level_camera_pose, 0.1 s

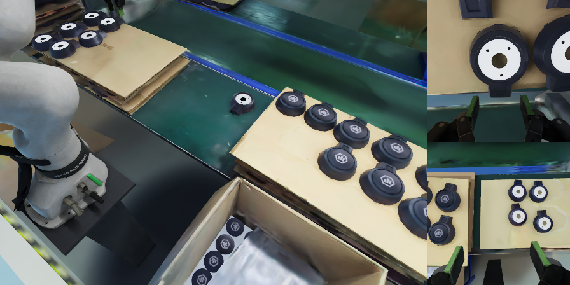R 638 235 35, 29 87 40, 83 -2 -55, 91. L -425 486 1073, 0 100 -1, -82 1 58, 63. Camera 626, 2 81 59, 100 -2 0
R659559259529587540583498445091 L394621518500600499418501558063

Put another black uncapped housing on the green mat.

L394628519501600500419501558064
